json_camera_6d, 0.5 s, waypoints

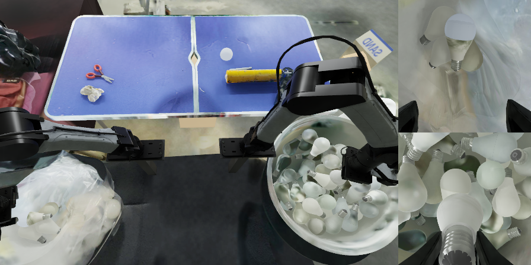R 493 137 669, 20 48 85, -34 85 -40, 29. L -627 261 676, -24 46 86, -31 -87 38, 73. Camera 938, 2 -41 -91
{"right": {"position": [0.493, 0.137, 0.669], "rotation": [0.917, 0.212, -0.337, -0.342, 0.852, -0.396], "gripper": 0.029}, "left": {"position": [-0.627, 0.261, 0.676], "rotation": [-0.922, 0.175, -0.346, -0.309, -0.872, 0.381], "gripper": 0.073}}

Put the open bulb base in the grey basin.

{"right": {"position": [0.479, 0.226, 0.712], "rotation": [0.843, 0.373, -0.387, -0.513, 0.773, -0.373], "gripper": 0.024}, "left": {"position": [-0.627, 0.261, 0.676], "rotation": [-0.921, 0.175, -0.348, -0.309, -0.872, 0.380], "gripper": 0.074}}
